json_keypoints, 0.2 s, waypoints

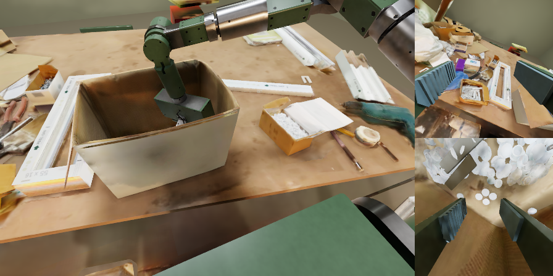R 528 -144 43, -2 -26 -97, 80 58 -17, 49. L 419 472 391, 93 -1 -36, 11 -94 31, 86. Base. Head -21 49. Camera 135 -21 493, 61 -25 -75, -36 -93 1
{"right": {"points": [530.9, -113.2, 158.6, 501.0, -164.1, 48.6, 555.9, -124.0, 36.8]}, "left": {"points": [307.2, 472.6, 434.1, 425.2, 421.9, 407.5, 413.3, 521.8, 374.7]}, "base": [0.0, 0.0, 0.000], "head": [-0.361, 0.848]}

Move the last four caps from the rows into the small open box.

{"right": {"points": [526.5, -133.8, 159.9, 494.1, -161.8, 42.5, 561.0, -141.7, 40.0]}, "left": {"points": [307.2, 473.0, 433.4, 425.2, 422.2, 407.1, 413.3, 522.0, 374.0]}, "base": [0.0, 0.0, -0.001], "head": [-0.360, 0.846]}
